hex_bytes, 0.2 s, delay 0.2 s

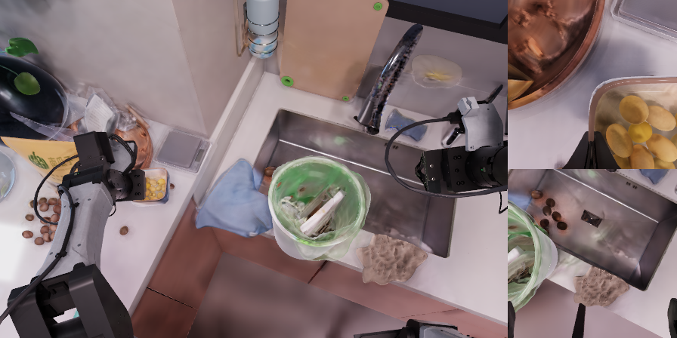R 325 527 265, -4 89 45, 99 -2 12, 98. L -310 732 326, -9 91 40, 100 7 7, 2. Camera 842, -2 89 45, 100 2 0

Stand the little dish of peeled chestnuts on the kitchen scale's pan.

8008008008008008000008E488887C836807796FFF
